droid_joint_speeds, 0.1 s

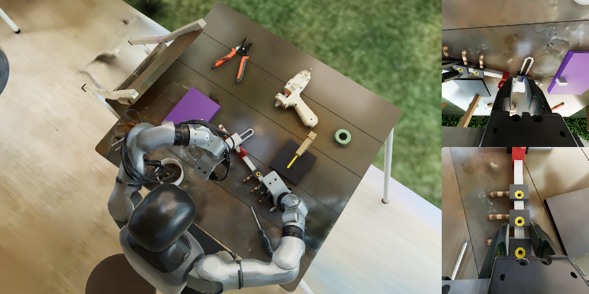R joints -83 -63 91 18 59 4 44, 325 -116 14, 18 61 -77, 96 -28 -1, 30. L joints -131 42 -121 9 -6 -34 -53, 302 53 89, 17 0 -99, 2 100 0, 18. Camera 51 -151 1237, 23 19 -96, 61 -79 -1

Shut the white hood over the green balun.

[-0.04, 0.07, -0.10, -0.33, 0.36, 0.46, -0.64, 0.77, 0.00, 0.00, 0.00, 0.00, 0.00, 0.00, 0.00, 0.78]
